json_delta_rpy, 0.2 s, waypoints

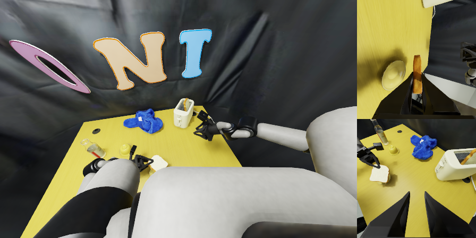R 405 -39 241, 36 68 -64, 89 -46 1, 32. L 286 218 103, 35 -83 -43, 12 -42 90, 15. Base. Camera 62 61 688, 70 0 -72, 1 -100 0

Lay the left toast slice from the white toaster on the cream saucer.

{"right": {"position": {"x": 0.1, "y": -0.2, "z": 0.2}, "grip": 0.37}, "left": {"position": {"x": -3.7, "y": 2.1, "z": -0.5}, "rotation": {"roll": -0.9, "pitch": 0.1, "yaw": 0.4}, "grip": 0.15}}
